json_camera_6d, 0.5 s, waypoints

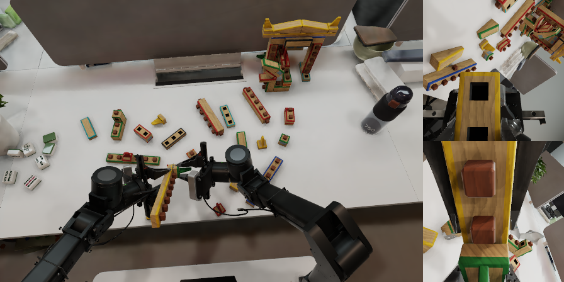R -91 84 782, -97 -1 22, -6 -95 -31, 31. L -117 98 745, 69 -27 67, -7 -95 -31, 31. Camera 903, -2 -46 -89
{"right": {"position": [-0.091, 0.084, 0.782], "rotation": [-0.214, 0.319, -0.923, -0.060, -0.948, -0.313], "gripper": 0.031}, "left": {"position": [-0.117, 0.098, 0.745], "rotation": [-0.718, -0.171, 0.674, -0.069, -0.947, -0.314], "gripper": 0.031}}

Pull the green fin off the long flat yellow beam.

{"right": {"position": [-0.089, 0.086, 0.782], "rotation": [-0.209, 0.314, -0.926, -0.066, -0.950, -0.307], "gripper": 0.020}, "left": {"position": [-0.140, 0.102, 0.746], "rotation": [-0.728, -0.170, 0.664, -0.059, -0.950, -0.307], "gripper": 0.020}}
